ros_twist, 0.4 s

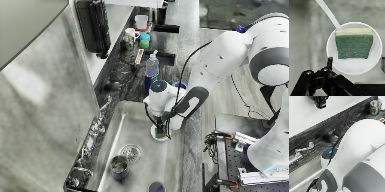R 498 -105 106, -7 -10 -99, -13 99 -9, 81. Camera 474 472 992, 13 -65 -74, -98 -19 0

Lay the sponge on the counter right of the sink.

twist: {linear: {x: -0.001, y: -0.001, z: -0.005}, angular: {x: 0.00, y: 0.00, z: 0.01}}
gripper: {position: 0.082}
